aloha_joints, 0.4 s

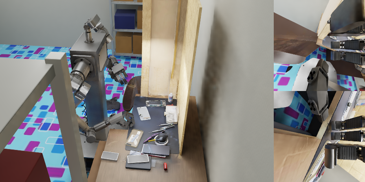R joints -124 115 -85 69 137 -79 -18, 291 -198 1, 59 1 -80, -79 19 -58, 21, tips -60 -75 129, -62 -100 125, -38 -117 124, -6 -90 63. L joints -35 -51 -94 130 -133 -47 -40, 181 204 111, 22 -2 -98, 71 -68 17, 21, tips -57 92 118, -57 116 114, -34 142 123, -11 105 31. Camera 494 -1623 1291, -8 82 -56, 99 10 0
[-0.617, -0.888, -1.645, 2.276, -2.324, -0.818, -0.690, 0.17, -0.057, 0.092, 0.118, -0.057, 0.116, 0.114, -0.034, 0.142, 0.123, -0.011, 0.105, 0.031, -2.169, 2.005, -1.483, 1.201, 2.399, -1.380, -0.311, 0.17, -0.060, -0.075, 0.129, -0.062, -0.100, 0.125, -0.038, -0.117, 0.124, -0.006, -0.090, 0.063]

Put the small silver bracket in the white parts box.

[-0.617, -0.888, -1.645, 2.276, -2.324, -0.818, -0.690, 0.17, -0.057, 0.093, 0.118, -0.057, 0.116, 0.114, -0.034, 0.141, 0.123, -0.011, 0.105, 0.031, -2.164, 2.002, -1.484, 1.211, 2.398, -1.364, -0.303, 0.17, -0.060, -0.075, 0.129, -0.062, -0.100, 0.125, -0.038, -0.117, 0.124, -0.006, -0.090, 0.064]
